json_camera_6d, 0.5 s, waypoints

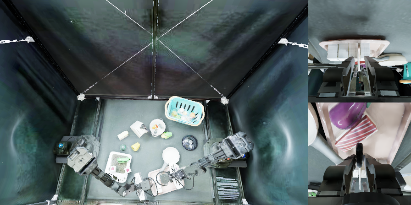R 96 484 1085, -39 49 78, 28 87 -40, 11. L -19 515 1076, 73 9 68, -27 -88 40, 17. Camera 1244, 2 -44 -90
{"right": {"position": [0.096, 0.484, 1.085], "rotation": [0.877, -0.058, 0.476, 0.277, 0.872, -0.403], "gripper": 0.011}, "left": {"position": [-0.019, 0.515, 1.076], "rotation": [-0.627, 0.473, 0.619, -0.266, -0.877, 0.401], "gripper": 0.017}}

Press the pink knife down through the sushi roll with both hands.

{"right": {"position": [0.095, 0.484, 1.082], "rotation": [0.877, -0.062, 0.476, 0.280, 0.871, -0.404], "gripper": 0.000}, "left": {"position": [0.009, 0.502, 1.058], "rotation": [-0.627, 0.426, 0.651, -0.265, -0.904, 0.337], "gripper": 0.061}}
